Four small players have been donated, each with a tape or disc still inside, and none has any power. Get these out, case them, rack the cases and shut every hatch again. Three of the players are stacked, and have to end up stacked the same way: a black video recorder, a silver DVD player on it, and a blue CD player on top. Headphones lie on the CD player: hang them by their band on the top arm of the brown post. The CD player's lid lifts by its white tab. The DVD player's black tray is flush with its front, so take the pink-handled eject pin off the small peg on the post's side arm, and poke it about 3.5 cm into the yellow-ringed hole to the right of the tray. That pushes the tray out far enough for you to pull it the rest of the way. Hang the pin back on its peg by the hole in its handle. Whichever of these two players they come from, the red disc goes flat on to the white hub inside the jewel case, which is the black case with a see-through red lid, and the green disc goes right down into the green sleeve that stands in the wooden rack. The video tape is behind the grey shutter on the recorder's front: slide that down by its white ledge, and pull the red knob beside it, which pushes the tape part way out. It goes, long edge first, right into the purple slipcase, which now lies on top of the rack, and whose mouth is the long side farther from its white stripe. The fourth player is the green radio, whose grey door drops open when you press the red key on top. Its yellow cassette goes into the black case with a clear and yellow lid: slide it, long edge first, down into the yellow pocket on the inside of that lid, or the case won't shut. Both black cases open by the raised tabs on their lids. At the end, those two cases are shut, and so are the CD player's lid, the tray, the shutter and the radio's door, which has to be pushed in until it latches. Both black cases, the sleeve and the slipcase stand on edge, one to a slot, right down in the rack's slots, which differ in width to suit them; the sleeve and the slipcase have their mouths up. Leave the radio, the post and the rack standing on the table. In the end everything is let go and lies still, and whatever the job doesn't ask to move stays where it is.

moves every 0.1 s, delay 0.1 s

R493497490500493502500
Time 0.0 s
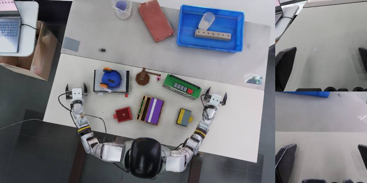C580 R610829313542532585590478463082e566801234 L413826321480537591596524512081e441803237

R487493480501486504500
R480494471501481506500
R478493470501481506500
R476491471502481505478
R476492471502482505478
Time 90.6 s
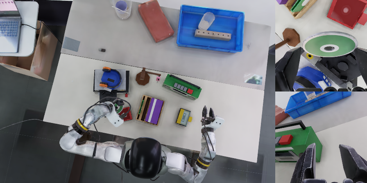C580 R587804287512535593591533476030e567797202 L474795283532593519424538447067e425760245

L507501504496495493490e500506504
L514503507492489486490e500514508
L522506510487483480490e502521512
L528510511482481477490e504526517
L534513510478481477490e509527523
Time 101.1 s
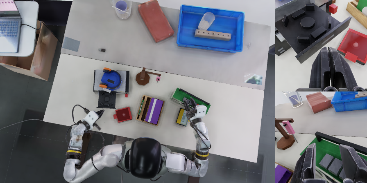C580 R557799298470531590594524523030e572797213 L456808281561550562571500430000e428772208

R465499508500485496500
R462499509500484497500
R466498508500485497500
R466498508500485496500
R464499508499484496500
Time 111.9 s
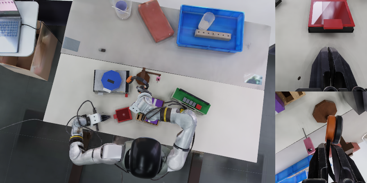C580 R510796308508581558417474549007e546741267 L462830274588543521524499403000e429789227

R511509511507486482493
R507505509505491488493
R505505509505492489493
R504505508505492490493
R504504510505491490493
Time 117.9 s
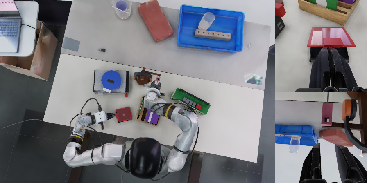C580 R524792317524570568403511523018e547736264 L473816277587544522525499403000e424777227

L525474506
L529478507
L530482506
L531487506
L528493504
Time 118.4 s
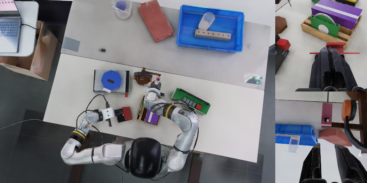C580 R524792317524570568403511523018e547736264 L483807280587543523525501403000e423773231

L522497503
L518501501
L515502501
L514502500
L511503500
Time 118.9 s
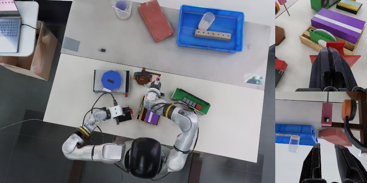C580 R524792317524569568403511523018e547736264 L491807282587543523525500403000e424775235

L508502499
L507502500
L508501500
L509501501
L509502500
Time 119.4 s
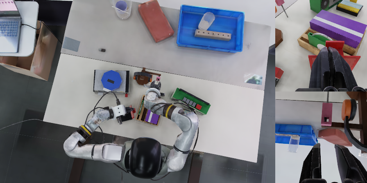C580 R524792317524569568403511523018e547736264 L495807283588543523526499403000e425778238

L506501500
L504501499
L502500499
hold
hold
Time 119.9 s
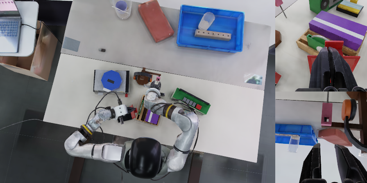C580 R524792317524569568403511523018e547736264 L496808283588543523525499403000e425779238

hold
hold
hold
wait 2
L491495498
L481491496
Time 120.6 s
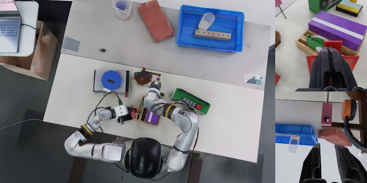C580 R524792317524569568403511523018e547736264 L494808282587544522525499403000e425778236

L475489498502498496500
L475487504504494492500
L475484514508489488500
L474486518509486488500
L473489521509484488500
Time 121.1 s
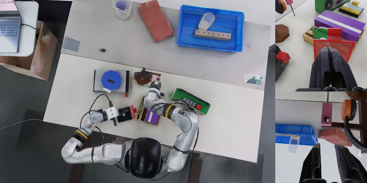C580 R524792317524569568403511522018e547736264 L484805283588533533535500406000e424776229

L472492521509483489500
L471494520508483489500
L470496519508483490500
L470496518508483490500
L470497517507483490500
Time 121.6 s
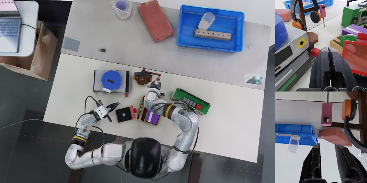C580 R524792317524569568403511522018e547736264 L472802292579511560560502420000e427783222

L480497511505489494500
L482496511505490495500
L482495511505490494500
L481495512505489493500
L486497508503492496500
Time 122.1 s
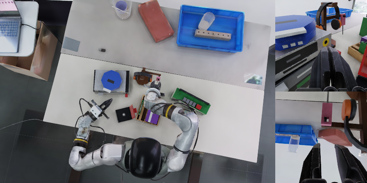C580 R524792317524569568403511522018e547736264 L465801296571501570570501429000e430788221

L488497506503493497500
L489497506503494497500
L489496507503494496500
L490496507502494497500
L490497506502494497500
